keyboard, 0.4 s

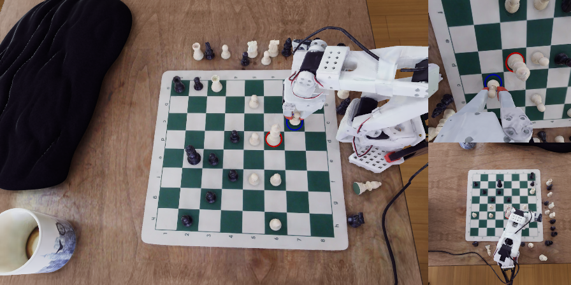R 92 534 259, 0 100 2, -99 0 13, 10. Camera 575, -9 93 36, 100 9 0

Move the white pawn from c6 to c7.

> d1 f9 w3 e1 x6
